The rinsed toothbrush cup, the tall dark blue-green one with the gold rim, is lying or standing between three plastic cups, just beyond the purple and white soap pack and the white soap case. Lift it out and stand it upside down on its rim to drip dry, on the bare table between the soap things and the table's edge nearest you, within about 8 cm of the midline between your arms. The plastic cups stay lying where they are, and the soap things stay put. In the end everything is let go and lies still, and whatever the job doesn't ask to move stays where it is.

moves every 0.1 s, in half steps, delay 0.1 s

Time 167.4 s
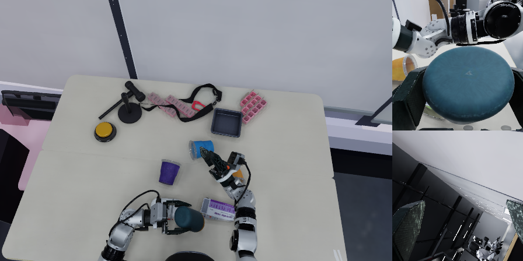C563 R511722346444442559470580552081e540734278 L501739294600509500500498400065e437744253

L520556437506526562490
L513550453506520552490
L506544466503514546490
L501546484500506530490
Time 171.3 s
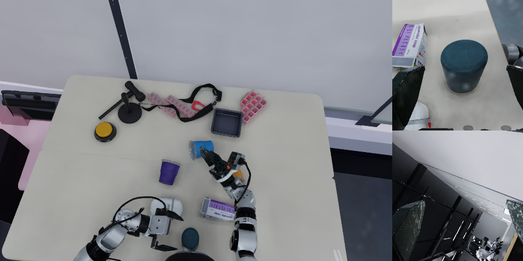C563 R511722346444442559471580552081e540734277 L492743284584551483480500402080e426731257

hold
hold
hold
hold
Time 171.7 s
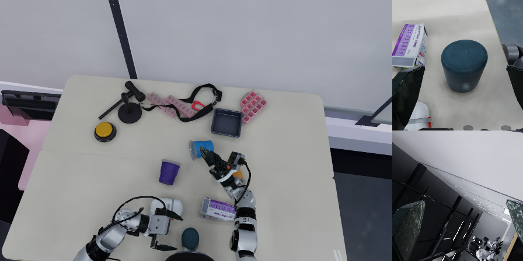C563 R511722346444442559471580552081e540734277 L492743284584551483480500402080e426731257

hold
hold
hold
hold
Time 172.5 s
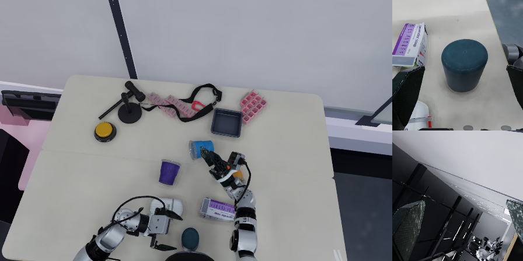C563 R511722346444442559471580552081e540734277 L492743284584551483481500402080e426731257

hold
hold
hold
hold
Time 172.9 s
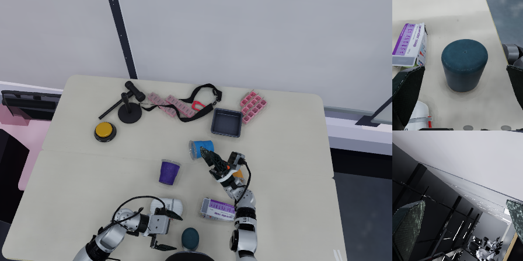C563 R511722346444442559471580552081e540734277 L492743284584551483481500402080e426731257

done
